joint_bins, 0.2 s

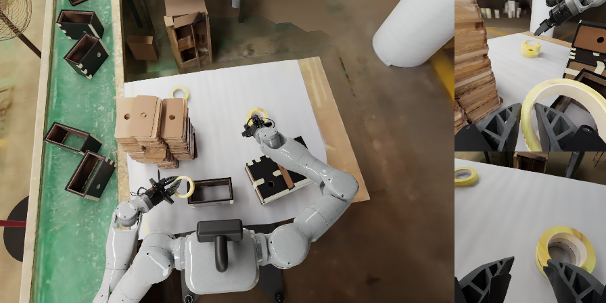R joints -11 -35 -6 -100 100 26 -31, 566 -168 152, 68 21 -70, 32 -95 3, 39. L joints 143 -51 -122 -131 -35 16 -44, 296 191 175, 60 -70 -39, -74 -67 8, 14. Camera 46 -18 1278, 32 -2 -95, -5 -100 0

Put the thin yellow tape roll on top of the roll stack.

141 160 121 103 89 145 187 127 89 147 172 122 129 146 151 0
